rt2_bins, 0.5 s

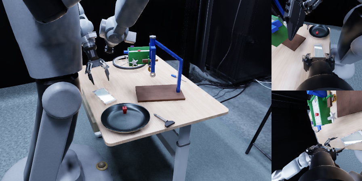R 266 184 231, 8 83 -56, -33 -50 -80, 0. L 213 154 73, 11 -57 -81, -98 -21 1, 83. Camera -24 -905 628, 33 81 -49, 93 -38 -1

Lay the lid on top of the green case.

0 128 128 128 128 128 128 255 125 119 116 122 126 140 44
